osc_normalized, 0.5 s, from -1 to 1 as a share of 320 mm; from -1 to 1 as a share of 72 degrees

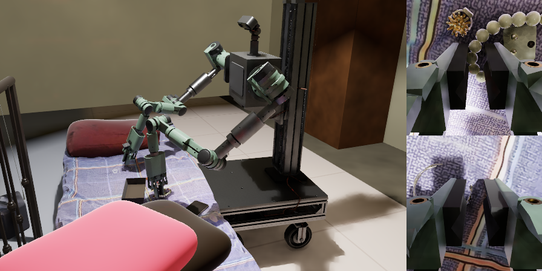R 693 -158 62, 39 -18 -90, 40 -85 34, 13. L 551 192 35, -6 4 -100, -90 -44 3, 12. Base. Camera 668 1673 858, -20 -92 -34, -98 22 0

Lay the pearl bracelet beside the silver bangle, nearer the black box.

[0.002, 0.001, 0.084, 0.000, 0.000, 0.000, -0.11, 0.001, 0.000, 0.063, 0.000, 0.000, 0.000, 0.82, 0.000, 0.000, 0.000]
